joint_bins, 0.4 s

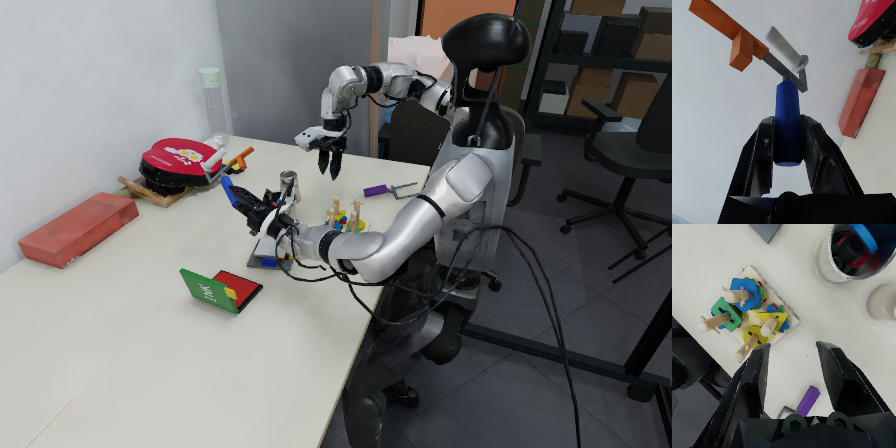R joints -105 -39 77 20 75 82 32, 317 -62 144, 3 18 -98, 83 -56 -8, 39. L joints -45 61 -61 6 8 17 42, 429 178 194, 93 -20 32, 29 -16 -94, 20. Camera -16 792 627, 28 -77 -57, -94 -35 0

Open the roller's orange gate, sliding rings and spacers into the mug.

129 121 159 135 153 129 114 124 144 136 147 111 97 124 130 24
